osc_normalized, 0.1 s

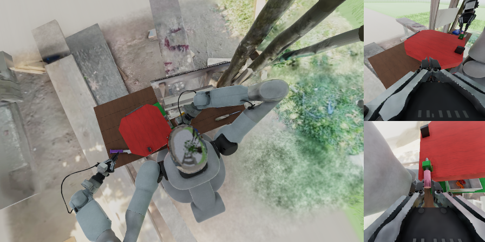R 174 14 577, -31 67 -67, 95 18 -26, 16. L 180 389 627, 58 -69 -43, -76 -65 1, 4. Camera 51 23 1626, 17 -7 -98, -37 -93 0

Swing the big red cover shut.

[-0.002, 0.012, 0.000, 0.000, 0.000, 0.000, 1.00, 0.002, -0.001, 0.000, 0.000, 0.000, 0.000, 0.90]
